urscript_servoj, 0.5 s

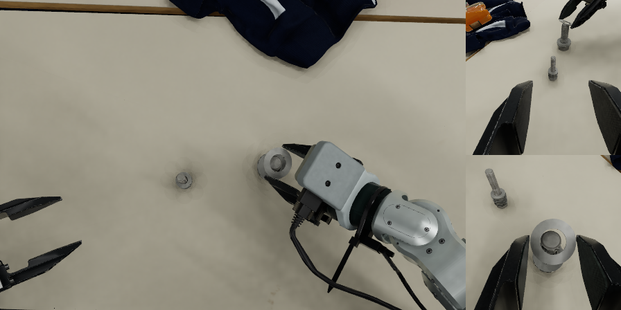R joints -37 -48 24 -19 43 43 24, 307 -48 74, 46 73 -51, 85 -53 0, 35. L joints 3 82 7 -3 -62 -5 -64, 247 188 137, 37 -86 -35, -92 -40 1, 43. Camera 241 10 683, 13 0 -99, -3 -100 0
servoj([-0.6501, -0.8303, 0.4115, -0.3341, 0.7488, 0.7497, 0.4167]) # right
rq_move(146) # right
servoj([0.0555, 1.4266, 0.1292, -0.0535, -1.0805, -0.0904, -1.1088]) # left
rq_move(121) # left

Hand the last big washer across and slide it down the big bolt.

servoj([-0.6684, -0.8122, 0.4271, -0.3213, 0.7442, 0.7569, 0.4115]) # right
rq_move(255) # right
